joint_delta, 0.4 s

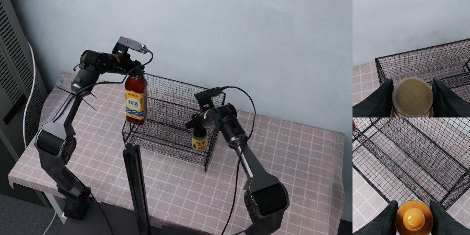R joints 35 81 -82 1 57 -3, 299 -59 295, 46 37 -81, 64 -77 1, 30. L joints -12 83 -103 -9 65 6, 375 189 413, 72 -24 -65, -30 -95 2, 35. Camera -447 -192 1223, 61 18 -77, 28 -96 0

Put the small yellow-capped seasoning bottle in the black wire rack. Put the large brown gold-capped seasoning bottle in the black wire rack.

R516517474495471516470 L474514448534468467465
